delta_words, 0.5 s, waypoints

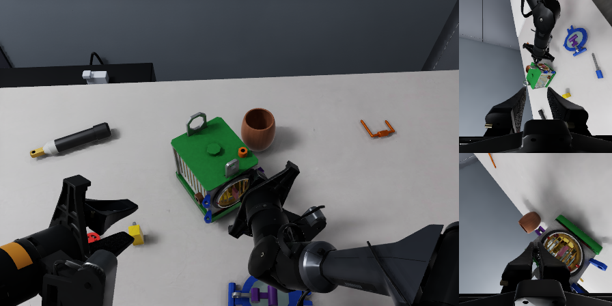R 52 613 385, -4 43 90, -60 71 -37, 7. L -132 451 217, 55 54 64, -20 83 -53, 40. Camera 719, 0 81 59, 100 0 0

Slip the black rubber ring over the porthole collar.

R left 2 up 1 away 3 tipnear 1 ccw 1 close 7 L right 0 open 1
